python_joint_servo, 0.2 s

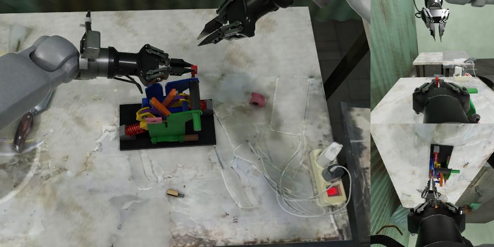R joints 52 48 -85 75 -115 11 69, 543 -60 336, -5 69 -73, -99 -10 -3, 14. L joints 154 53 -94 -72 -84 -21 50, 547 -43 215, 2 -97 -25, -100 -1 -1, 8. Camera 119 -7 996, 35 -2 -94, -5 -100 0
right.servo_j([0.903, 0.843, -1.475, 1.302, -2.008, 0.196, 1.209])
right.gripper.move(0.014)
left.servo_j([2.686, 0.934, -1.634, -1.258, -1.468, -0.358, 0.868])
left.gripper.move(0.008)

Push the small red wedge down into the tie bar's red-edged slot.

right.gripper.move(0.012)
left.servo_j([2.668, 0.951, -1.581, -1.250, -1.500, -0.389, 0.865])
left.gripper.move(0.000)
